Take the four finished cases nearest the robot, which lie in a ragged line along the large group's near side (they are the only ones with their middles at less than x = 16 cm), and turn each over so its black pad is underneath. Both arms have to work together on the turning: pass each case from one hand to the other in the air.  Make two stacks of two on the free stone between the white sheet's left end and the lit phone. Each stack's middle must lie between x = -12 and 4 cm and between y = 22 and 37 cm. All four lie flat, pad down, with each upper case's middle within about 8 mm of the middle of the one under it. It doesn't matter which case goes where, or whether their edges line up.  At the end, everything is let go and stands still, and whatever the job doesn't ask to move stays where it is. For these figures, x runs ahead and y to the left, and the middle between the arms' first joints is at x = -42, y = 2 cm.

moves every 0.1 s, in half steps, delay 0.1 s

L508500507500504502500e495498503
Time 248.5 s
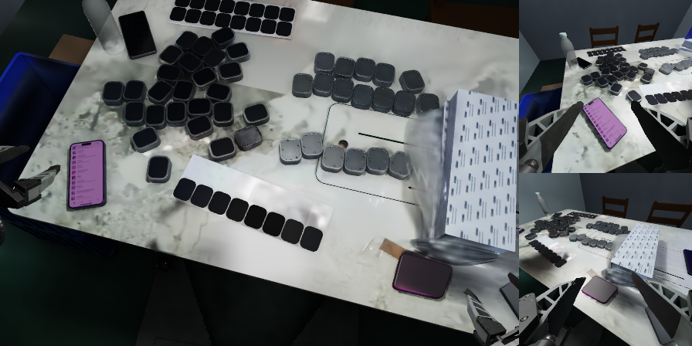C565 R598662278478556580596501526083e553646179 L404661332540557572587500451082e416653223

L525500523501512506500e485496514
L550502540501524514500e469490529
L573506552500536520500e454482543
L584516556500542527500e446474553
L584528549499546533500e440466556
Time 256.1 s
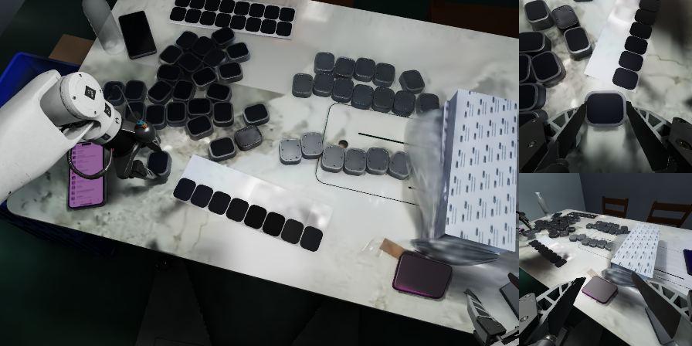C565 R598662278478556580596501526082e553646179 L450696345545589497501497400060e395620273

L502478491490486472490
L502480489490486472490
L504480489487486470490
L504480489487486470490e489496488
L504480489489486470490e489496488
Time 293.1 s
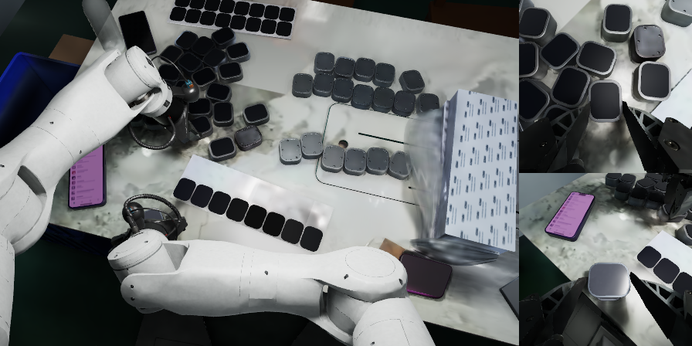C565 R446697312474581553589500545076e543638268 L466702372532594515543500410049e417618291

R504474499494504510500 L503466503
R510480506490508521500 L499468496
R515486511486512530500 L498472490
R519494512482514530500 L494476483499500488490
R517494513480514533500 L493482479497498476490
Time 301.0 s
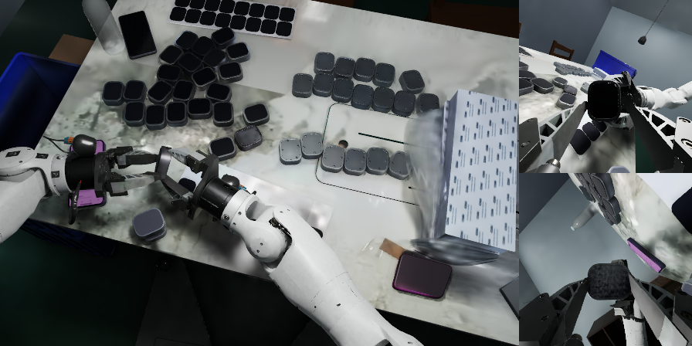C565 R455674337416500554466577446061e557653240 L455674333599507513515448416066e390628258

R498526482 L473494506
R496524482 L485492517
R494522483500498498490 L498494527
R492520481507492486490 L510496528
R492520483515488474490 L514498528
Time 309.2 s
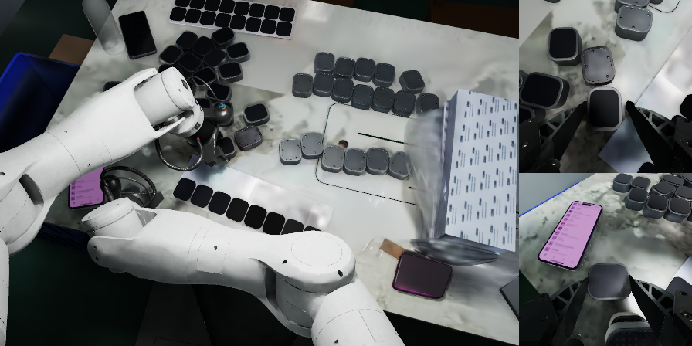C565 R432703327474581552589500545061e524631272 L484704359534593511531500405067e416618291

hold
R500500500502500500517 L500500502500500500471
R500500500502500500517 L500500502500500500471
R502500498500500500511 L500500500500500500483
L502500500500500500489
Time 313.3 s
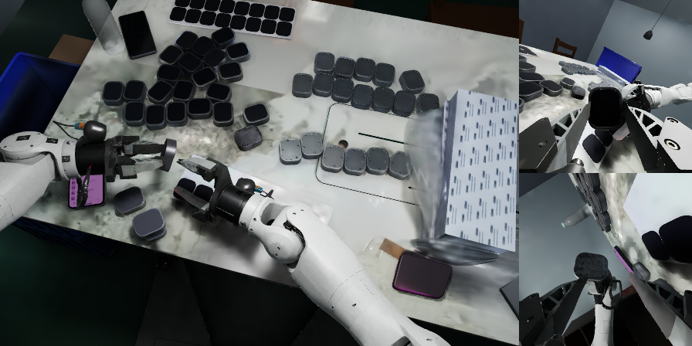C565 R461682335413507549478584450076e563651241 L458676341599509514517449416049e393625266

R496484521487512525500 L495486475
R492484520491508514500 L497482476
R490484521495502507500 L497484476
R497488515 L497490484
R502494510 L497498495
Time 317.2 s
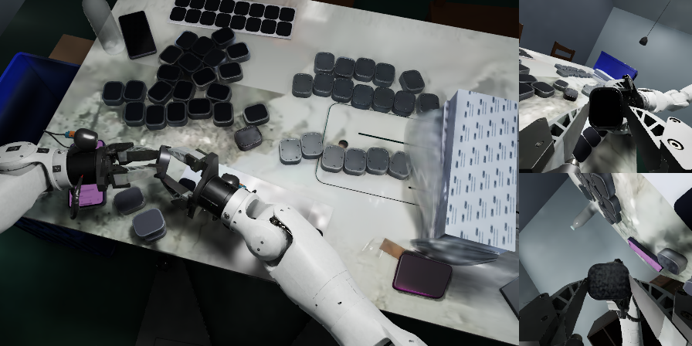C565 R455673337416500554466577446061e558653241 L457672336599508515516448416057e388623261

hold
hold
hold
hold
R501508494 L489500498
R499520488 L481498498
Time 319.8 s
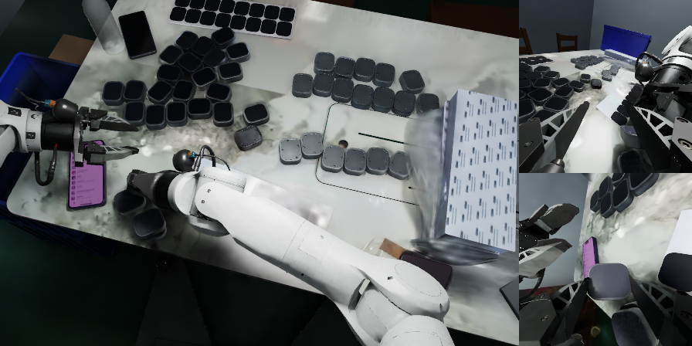C565 R440690332434565537572569506061e552639266 L442674349591539513523478405063e389615270

R482508502520486467490 L494502520509502512500
R482508502518486470490 L494502518509504512500
R488504503510492481490 L496500511506502507500
R493504504511494483490 L499500513505502505500
R493506504513492477490 L496504511506502507500
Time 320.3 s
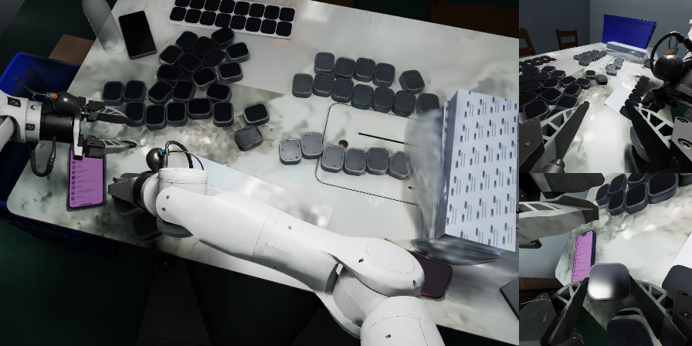C565 R437692332446574540584549522061e543635271 L440675353588546514523486404063e390614272

R486504501512490479490 L496502511504502507500
R489502504510492481490 L496502511504502507500
R493506506510494481490 L496500511506502507500
R490502502511494483490 L498502511506502507500
R494504501509494484490 L498502509503502505500
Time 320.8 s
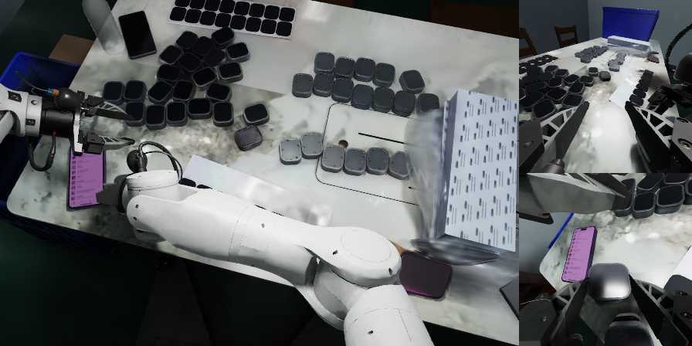C565 R434694331456578544589532532061e536632274 L439676355585551515522492403063e391613273

R495502503509494486490 L498502509503500505500
R495502505509496486490 L497502507
R495502503507496486490 L497500505503502503500
R495500503508494488490 L497502507503502505500
R497500505508496488490 L499502506503502505500e499488506
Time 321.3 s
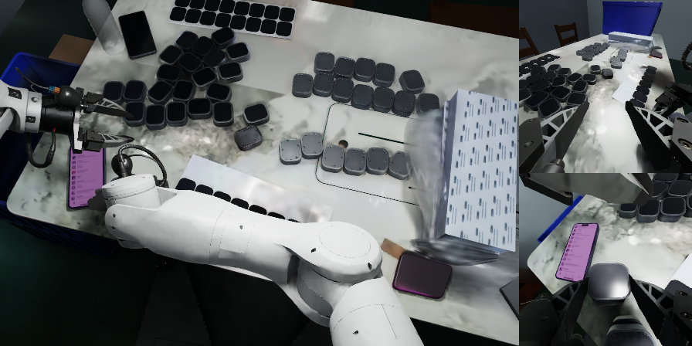C565 R432694331463580547590519538061e530629275 L438676357583554515521495402063e391613274

R497502505506498490490 L501500506
R495500503506496490490 L497500507503500503500
R497502505506496489490 L495500507503500503500
R495500503508496488490 L497502505503502505500
R497500503508496488490 L497502507503502505500
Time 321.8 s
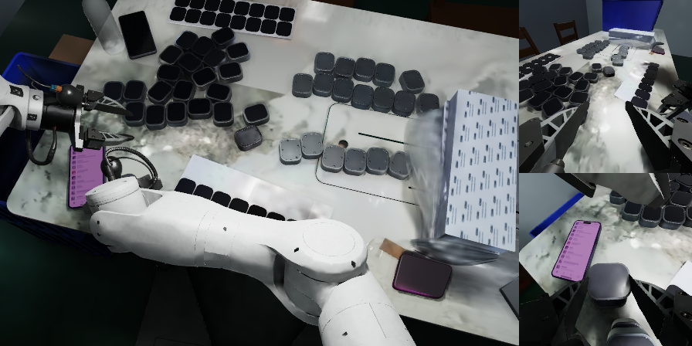C565 R430695331469581550590508542061e525628275 L437677358581556516521498402063e391611275

R497502503508496488490 L499502506
R497502505508496488490 L499502506503500503500
R499500504505498493490
R501498506
R503498505
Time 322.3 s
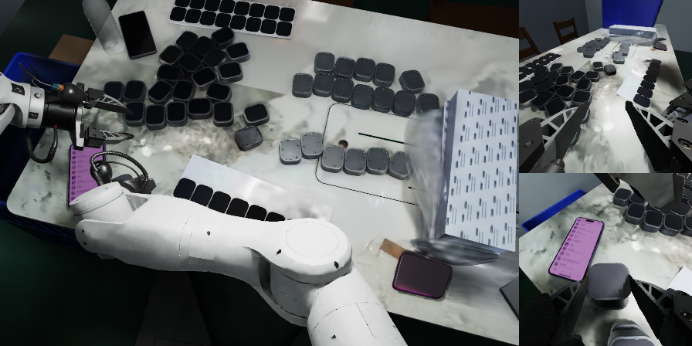C565 R429695331473581552590501545061e521626275 L437677359580557517521500402063e391611275

R501498504
R501498504
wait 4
R503500495
R504502491
R504504489
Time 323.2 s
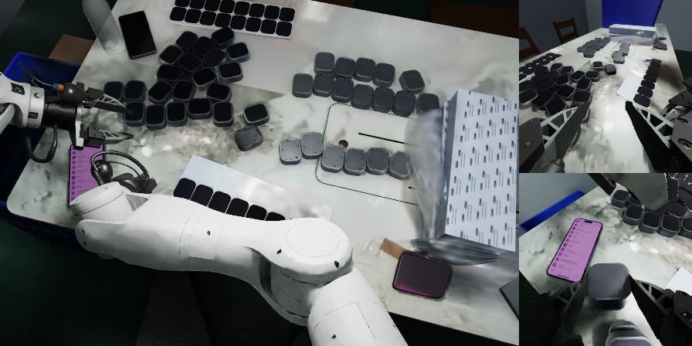C565 R430695331474581553590500544061e522626275 L437677360580557517520500402063e391611275

R503504487
R504504489
R504506489
R504508489
R504506489
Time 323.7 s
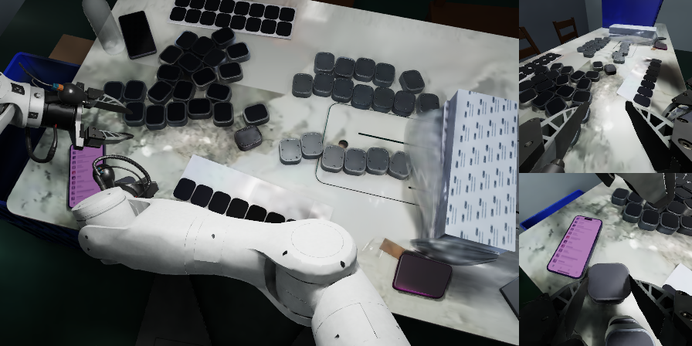C565 R431696329474580553590500544061e523627275 L437677360580557517520500402063e391611275

R502506489
R502506491
R503508493
R501508496
R501510494
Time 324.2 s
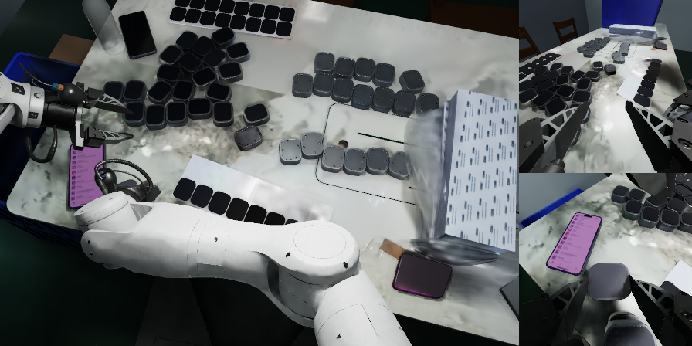C565 R432697328474580553590500544061e524628274 L437677360580557517520500402063e391611275

R501510496
R501510496
R501510496
R501508496e500512492
R500506498e500510492
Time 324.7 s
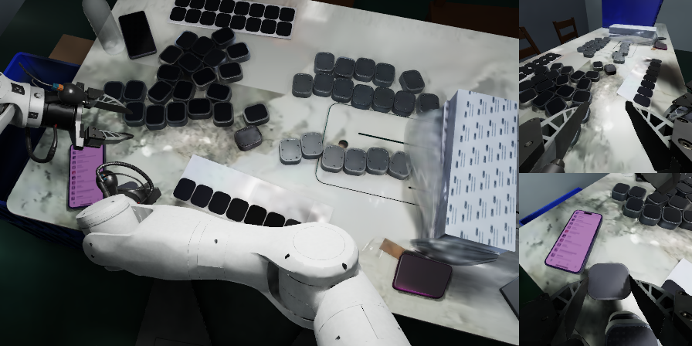C565 R432698328474580554589499545061e524629274 L437677360580558517521500402063e391611275

R500504498
hold
R499500496
R499500496
hold
hold
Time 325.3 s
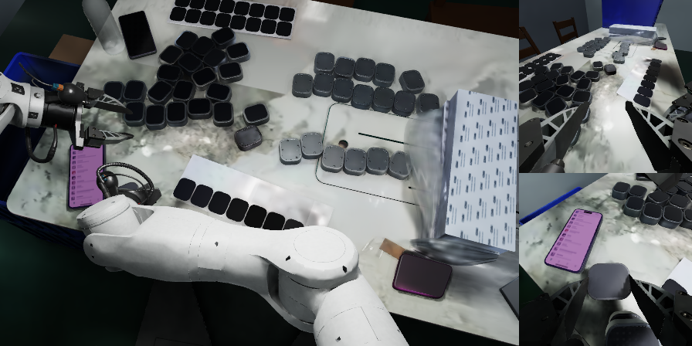C565 R432698328474581553590500544061e524630273 L437677360580558517521500402063e391611275

hold
R500500500500500500517
R500500500500500500517
R500500500500500500512
hold
hold
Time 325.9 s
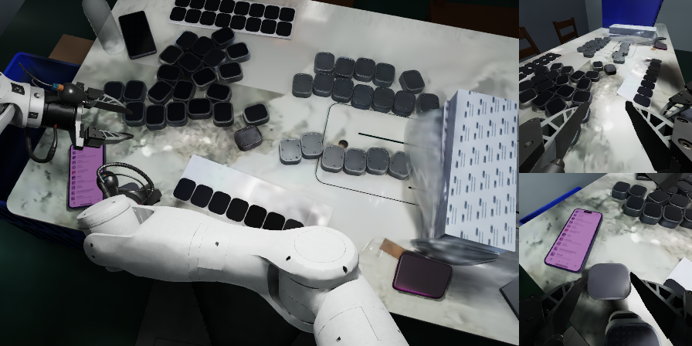C565 R432698328474581553590500544076e524630273 L437677360580558517521500402063e391611275

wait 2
R502490498
R503478495
R501470496
R501468496
R501470496
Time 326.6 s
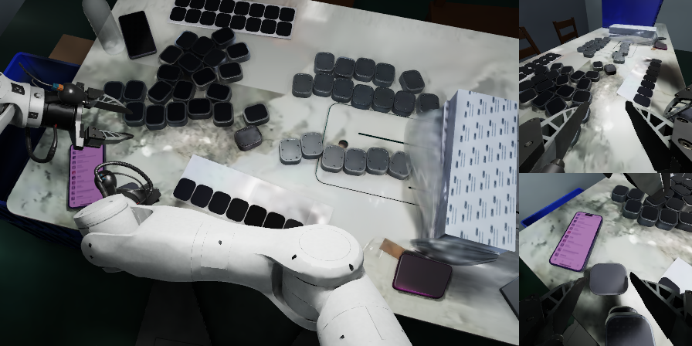C565 R432694326474581553590500544076e526629274 L437677360580558517521500402063e391611275

R502470498
R503470497
R503470497
R501470496
R501468496
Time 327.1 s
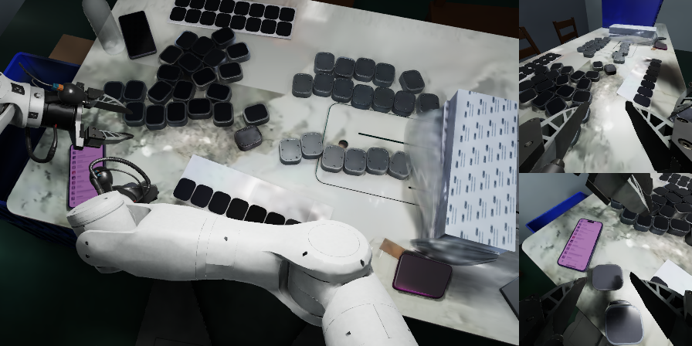C565 R433687325474581553590500544076e528629275 L437677360580558517521500402063e391611275

R500480498
R500492502
hold
hold
hold
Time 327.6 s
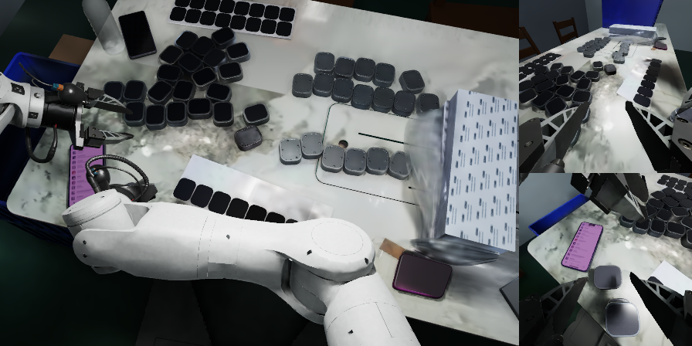C565 R433684324474581553590500544076e528628275 L437677360580558517521500402063e391611275

hold
hold
hold
hold
hold
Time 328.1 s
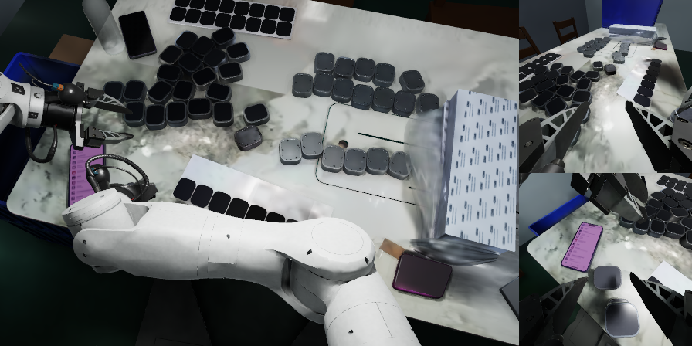C565 R433684324474581553590500544076e528628276 L437677360580558517521500402063e391611275

hold
hold
hold
hold
hold
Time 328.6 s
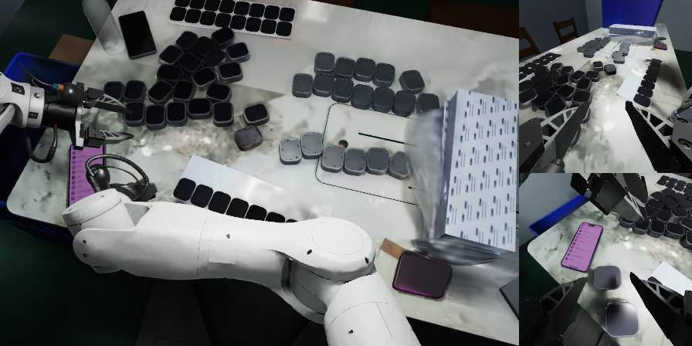C565 R433684324474581553590500544076e528628276 L437677360580558517521500402063e391611275

done
